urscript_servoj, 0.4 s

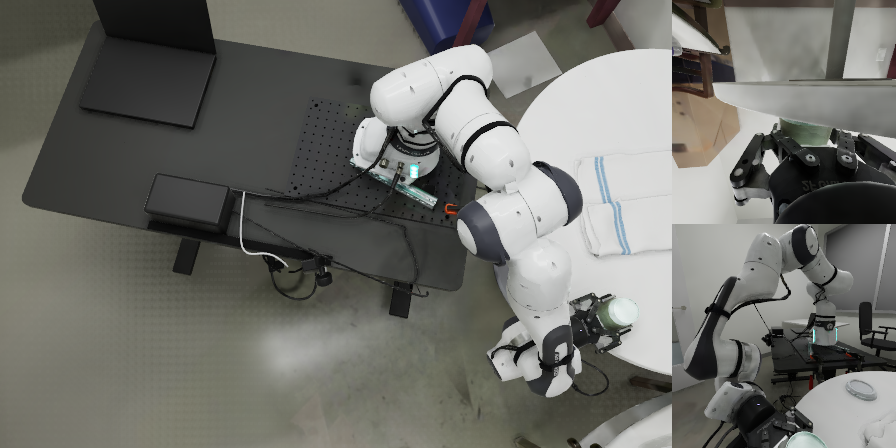R joints -55 63 2 -96 91 93 -159, 561 -301 45, 83 56 0, -56 83 1, 74. Camera -63 -626 1391, -6 29 -96, 98 20 -1
servoj([-0.9660, 1.1023, 0.0403, -1.6673, 1.5855, 1.6230, -2.7713])
rq_move(43)

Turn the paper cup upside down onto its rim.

servoj([-0.9660, 1.1026, 0.0403, -1.6671, 1.5838, 1.6226, -2.7759])
rq_move(0)
